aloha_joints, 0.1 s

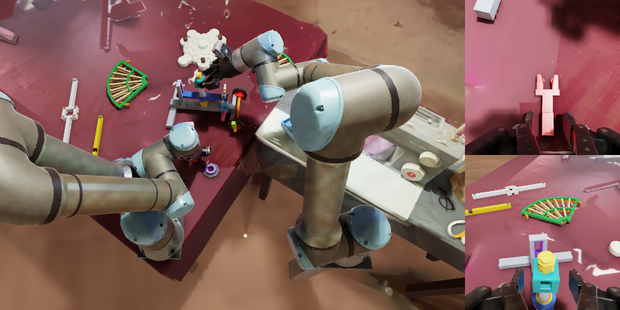R joints 107 -68 108 -159 -49 130, 529 180 191, 17 74 -65, 98 -21 1, 56. L joints 33 -108 161 -151 -74 116, 302 216 20, 31 4 -95, 14 -99 0, 38. Camera -198 44 975, 47 3 -88, 3 -100 -1
[0.572, -1.879, 2.814, -2.642, -1.290, 2.023, 0.43, 1.861, -1.195, 1.877, -2.767, -0.849, 2.274, 0.64]

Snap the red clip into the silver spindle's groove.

[0.581, -1.843, 2.820, -2.684, -1.293, 2.033, 0.39, 1.879, -1.165, 1.862, -2.796, -0.857, 2.293, 0.64]
